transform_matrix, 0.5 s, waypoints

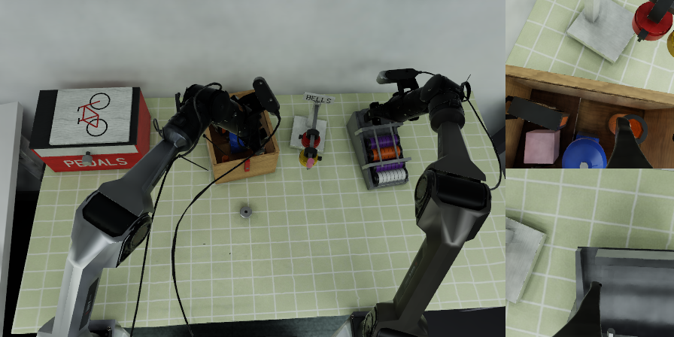R 508 -394 92, 35 16 -92, 17 -98 -11, 75. L 435 -76 149, 19 -49 -85, -93 -36 0, 36. Camera -1 -7 909, 41 -6 -91, -5 -100 4
right matrix: 0.923 0.168 0.347 0.508 0.116 -0.979 0.165 -0.394 0.367 -0.112 -0.923 0.092; gripper: 0.075
left matrix: 0.305 -0.933 0.192 0.435 -0.794 -0.360 -0.489 -0.076 0.526 -0.003 -0.851 0.149; gripper: 0.036

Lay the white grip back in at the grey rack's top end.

right matrix: 0.921 0.138 0.365 0.509 0.126 -0.990 0.057 -0.393 0.370 -0.007 -0.929 0.090; gripper: 0.074
left matrix: 0.306 -0.932 0.192 0.435 -0.795 -0.362 -0.488 -0.076 0.524 -0.003 -0.852 0.149; gripper: 0.035
